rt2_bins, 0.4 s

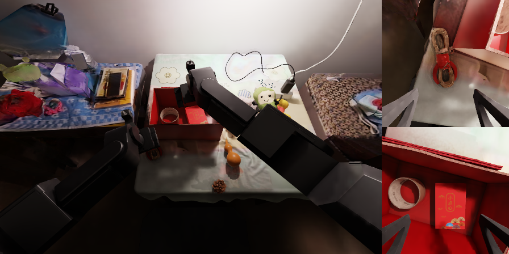R 622 10 148, 31 10 -95, 26 -97 -1, 93. L 457 182 105, 31 -8 -95, 30 -94 18, 76. Base. Camera 219 26 653, 50 -1 -87, 0 -100 1

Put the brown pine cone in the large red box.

0 100 115 154 128 118 151 29 123 121 106 124 145 126 58 128 128 128
